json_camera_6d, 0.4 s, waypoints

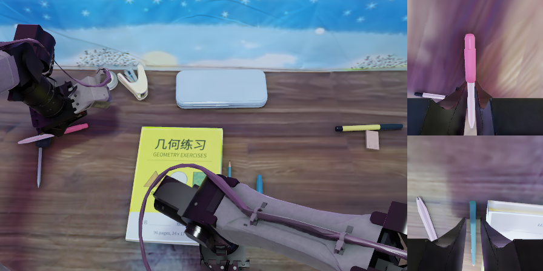R 46 188 694, 12 53 84, -99 1 14, 17. L -311 -12 781, 16 37 92, 35 85 -40, 8. Camera 725, 0 -42 -91
{"right": {"position": [0.046, 0.188, 0.694], "rotation": [-0.064, 0.851, -0.522, -0.991, 0.010, 0.137], "gripper": 0.017}, "left": {"position": [-0.311, -0.012, 0.781], "rotation": [0.923, -0.385, -0.003, 0.352, 0.846, -0.402], "gripper": 0.008}}

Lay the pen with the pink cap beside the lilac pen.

{"right": {"position": [0.039, 0.156, 0.643], "rotation": [-0.069, 0.853, -0.517, -0.990, 0.003, 0.138], "gripper": 0.018}, "left": {"position": [-0.310, -0.035, 0.758], "rotation": [0.922, -0.387, -0.012, 0.352, 0.849, -0.393], "gripper": 0.000}}
